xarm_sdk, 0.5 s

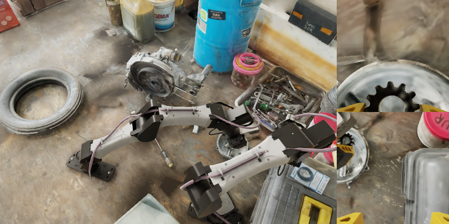R 193 -384 264, 52 -3 -85, -9 -100 -2, 46. L 317 -278 67, 29 -46 -83, -85 -53 0, 35. Camera -291 -192 983, 55 21 -80, 36 -93 0
right.set_servo_cartesian([192.9, -383.9, 263.7, -178.7, -31.2, -5.6])
right.set_gripper_position(415)
left.set_servo_cartesian([316.9, -278.4, 67.4, -179.8, -33.4, -58.0])
left.set_gripper_position(318)

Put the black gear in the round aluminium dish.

right.set_servo_cartesian([193.1, -383.7, 263.7, -178.7, -31.2, -5.6])
right.set_gripper_position(421)
left.set_servo_cartesian([314.0, -280.0, 41.9, -180.1, -33.3, -57.8])
left.set_gripper_position(0)
